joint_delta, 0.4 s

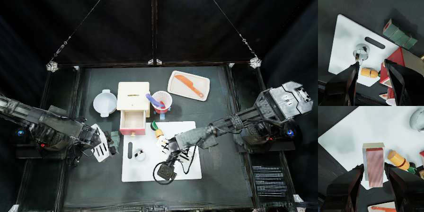R joints 15 12 5 -1 71 -43, -105 -68 132, 0 3 -100, 50 86 3, 35. L joints -17 -21 43 1 49 132, -79 178 142, -8 -29 -95, 86 46 -21, 46. Camera -239 9 919, 40 -3 -91, -3 -100 1

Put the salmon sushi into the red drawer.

R429537377500563364465 L500500500500500500499
